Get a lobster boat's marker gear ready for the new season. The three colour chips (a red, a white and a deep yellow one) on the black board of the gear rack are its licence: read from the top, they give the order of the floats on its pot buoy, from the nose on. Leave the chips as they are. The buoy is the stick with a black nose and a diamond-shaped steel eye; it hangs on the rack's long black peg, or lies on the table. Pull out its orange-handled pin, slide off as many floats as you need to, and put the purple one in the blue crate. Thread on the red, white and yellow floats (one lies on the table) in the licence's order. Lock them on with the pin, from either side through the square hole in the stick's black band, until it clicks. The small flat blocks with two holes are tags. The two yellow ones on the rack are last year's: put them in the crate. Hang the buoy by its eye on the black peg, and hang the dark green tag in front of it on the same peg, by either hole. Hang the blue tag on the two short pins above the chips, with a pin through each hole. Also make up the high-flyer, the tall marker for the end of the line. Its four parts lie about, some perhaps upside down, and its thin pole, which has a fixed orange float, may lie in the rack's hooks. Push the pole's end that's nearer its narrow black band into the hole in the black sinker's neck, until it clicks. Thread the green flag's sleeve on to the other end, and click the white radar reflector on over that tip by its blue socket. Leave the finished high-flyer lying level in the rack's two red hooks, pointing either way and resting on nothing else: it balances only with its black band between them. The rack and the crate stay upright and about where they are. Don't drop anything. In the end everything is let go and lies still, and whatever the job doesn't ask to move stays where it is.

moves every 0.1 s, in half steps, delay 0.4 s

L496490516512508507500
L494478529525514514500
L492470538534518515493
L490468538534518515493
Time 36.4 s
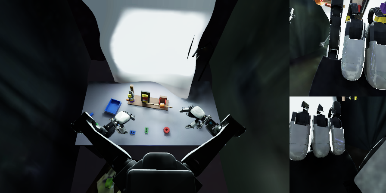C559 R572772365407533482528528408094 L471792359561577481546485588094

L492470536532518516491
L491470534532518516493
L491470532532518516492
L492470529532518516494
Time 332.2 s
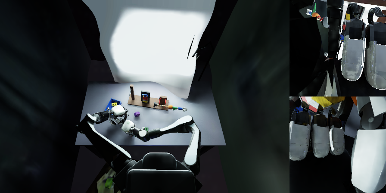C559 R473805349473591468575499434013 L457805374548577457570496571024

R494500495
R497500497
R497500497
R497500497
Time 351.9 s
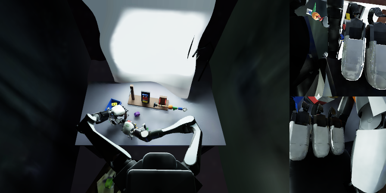C559 R477804353493599485588500453011 L457805374548577457570496571024

R488500489501508502493
R488500489
R490500488
R491500490
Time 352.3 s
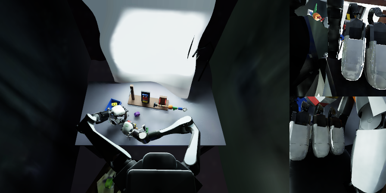C559 R477804353493599487584499446011 L457805374547577457571496570024

R491500490
R491500490
R491500490
R493500492
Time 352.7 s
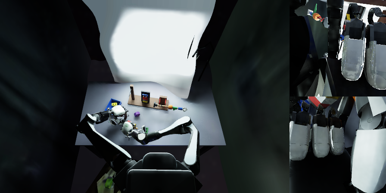C559 R477804353493599488582499443011 L457805374547577457571496570024

R494500493
R496500493
R496500495
R496500495
R497500497
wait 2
R504502501500490500493
R507504502500482500493
R511502509500484500493
R515500516502490499493
R516500520502494499493
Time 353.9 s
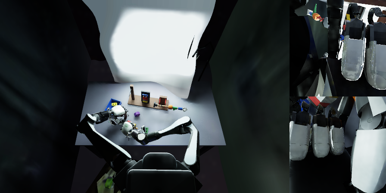C559 R476804352493599488583500444011 L456805374547577457571497571024

R517500522502494499493
R514500519
R513500517
R513500515
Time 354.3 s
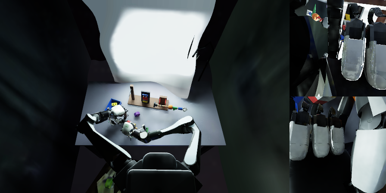C559 R477804352493599486588500453011 L456805374547577457570497571024

R513500515
R513500515503504497493
R510500512503506497493
R506500507503506497493
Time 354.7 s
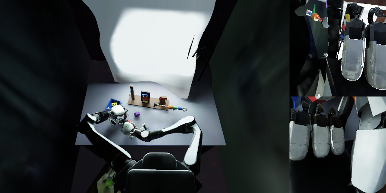C559 R477804353493599486590500457011 L456805375547577457570497571024

R503500503501506498493
R500502500
hold
hold
R503500503502502499520
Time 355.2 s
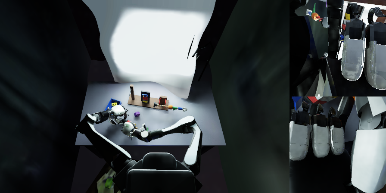C559 R477804353493599486589500455011 L456805375547577457570496571024

R503500503502502499520
R501500502502502499511
R499500498498500501509
R499500498498500501507
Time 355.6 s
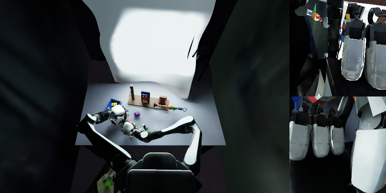C559 R477804353493599486589500454011 L456805374547577457571496571024

R499500498500500500506
R499500498500500500505
R499500498500500500505
R499500498500500500505
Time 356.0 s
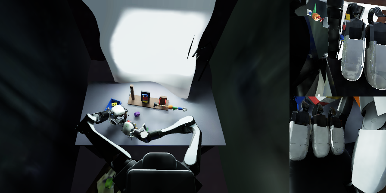C559 R477804353494599488588500453018 L456805374547577457571496571024

R499500498500500500505
R499500498500500500505
R500500500500500500505
R495476491500500500505
R491452482498500501505
R495436474491498505505
R499434469484496509505
R525444470477498507505
R547452474474500505505
R566468483474504505500
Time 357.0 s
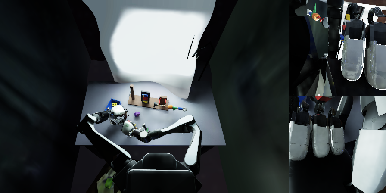C559 R477799352494599487588499453019 L456805374547577457571497571024

R576478488476506505500
R575484493480508504500
R575488493480510504500
R577492492480510504500
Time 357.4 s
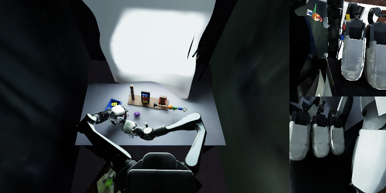C559 R482788346490596473589496454019 L456805374547577457571497571024

R581494493480510504500
R555496496488508501500
R555496496488510503500
R563498488487510504500
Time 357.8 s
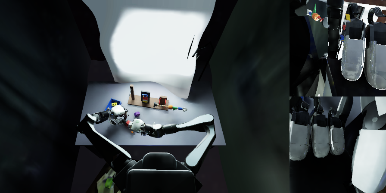C559 R495786344486591460586492450019 L456805374547577457571497571024

R578498488482514503500
R561500495488512501500
R558498493487514504500
R565496487485514506500
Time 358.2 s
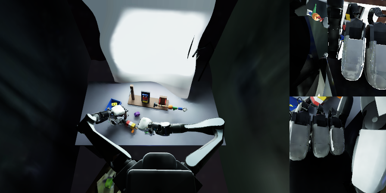C559 R507785343482586453584489447019 L456805374547577457571497571024

R577494484481518508500
R558496493487514506500
R556492492484516511500
R560488485480518518500
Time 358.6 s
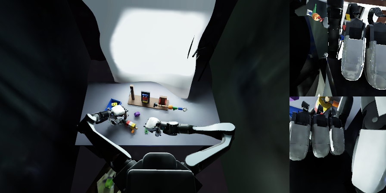C559 R519785341476581447579485441019 L456805374547577457571497571024

R552488487480520518500
R556488498484516517500
R556488500488512522500
R564498506490514522500
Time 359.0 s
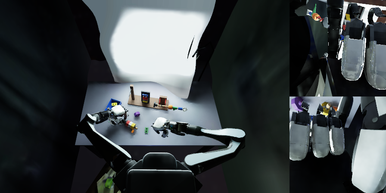C559 R530784339467574442575484436019 L456805374547577457571497571024

R556500507481526526500
R557512509482528524500
R556524505482528518500
R543522504486520510500
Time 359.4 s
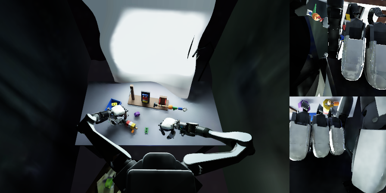C559 R540783336450560438570486430019 L456805374547577457571497571024

R531520499492514507500
R524518495495512506500
R523518493494510502500
R519514494494508502500
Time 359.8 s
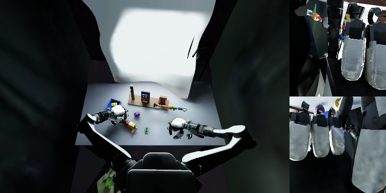C559 R552786338433546442558484420019 L456805374547577457571497571024

R514510498497506503500
R512508497497506503500
R510508497497504503500
R510508497496504501500
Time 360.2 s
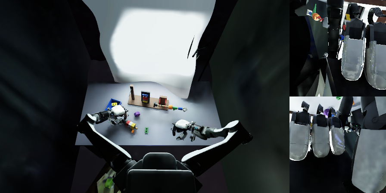C559 R557790337428543446552482417019 L456805374547577457571497571024

R510508499
R508506498499504502500
R504504499
hold
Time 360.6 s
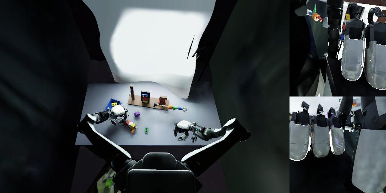C559 R560792337426542447549480415019 L456805374547577457571497571024

hold
hold
hold
hold
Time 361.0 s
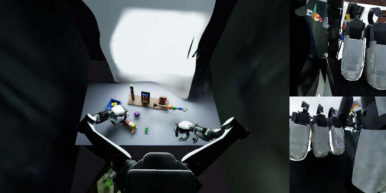C559 R562793336425541448547479414019 L456805374547577457571497571024

hold
hold
L500500500500500500528
L500500500500500500528
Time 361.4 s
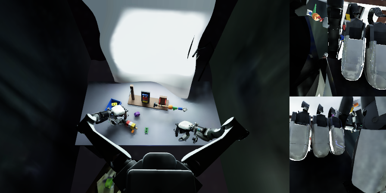C559 R562793336424540448547479414019 L456805374547577457571497571024

L500500500500500500518
L501500502500500500511
L500500500500500500507
L500500500500500500506
